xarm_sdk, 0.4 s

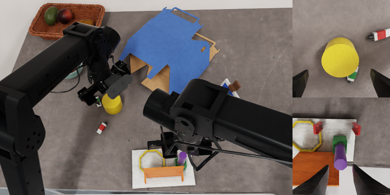R 164 -61 146, -1 -1 -100, 7 -100 0, 31. L 376 158 90, 0 0 -100, -68 73 0, 84. Camera -1 1 710, 50 5 -87, 0 -100 -5
right.set_servo_cartesian([163.9, -61.4, 146.4, 179.7, 0.6, 4.1])
right.set_gripper_position(298)
left.set_servo_cartesian([375.8, 157.8, 89.6, -179.8, 0.1, -136.9])
left.set_gripper_position(815)

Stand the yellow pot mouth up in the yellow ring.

right.set_servo_cartesian([163.5, -61.6, 146.6, 179.6, 0.7, 4.0])
right.set_gripper_position(297)
left.set_servo_cartesian([375.7, 158.2, 61.6, -179.8, 0.1, -136.9])
left.set_gripper_position(813)
